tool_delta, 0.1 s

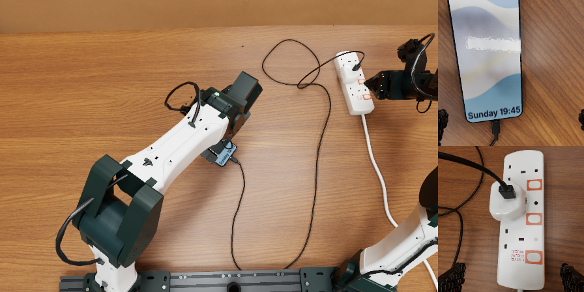R 422 665 421, -25 78 57, 97 19 16, 68. L -1 699 292, -5 97 25, 61 -17 78, 98. Camera 789, 0 94 35, 100 0 0

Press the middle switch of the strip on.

R498494518501498501459 L500500500500500500501
